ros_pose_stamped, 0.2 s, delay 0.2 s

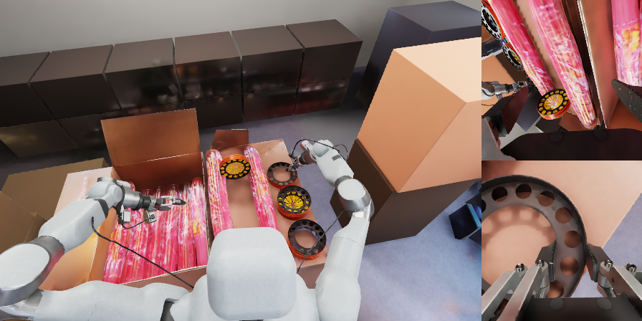R 757 -254 759, 35 34 -87, 71 -70 1, 34. L 418 283 955, 30 -64 -71, 15 77 -62, 99. Camera -117 3 1839, 66 1 -75, -2 -100 -3
right_pose: {position: {x: 0.7566, y: -0.2536, z: 0.7591}, orientation: {x: -0.893, y: -0.374, z: -0.234, w: 0.093}}
right_gripper: {position: 0.0343}
left_pose: {position: {x: 0.4182, y: 0.2830, z: 0.9554}, orientation: {x: 0.019, y: 0.925, z: -0.341, w: 0.167}}
left_gripper: {position: 0.0995}

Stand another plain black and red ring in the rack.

right_pose: {position: {x: 0.7597, y: -0.2558, z: 0.8396}, orientation: {x: -0.856, y: -0.422, z: -0.296, w: 0.041}}
right_gripper: {position: 0.0000}
left_pose: {position: {x: 0.4180, y: 0.2830, z: 0.9552}, orientation: {x: 0.019, y: 0.925, z: -0.341, w: 0.167}}
left_gripper: {position: 0.1002}
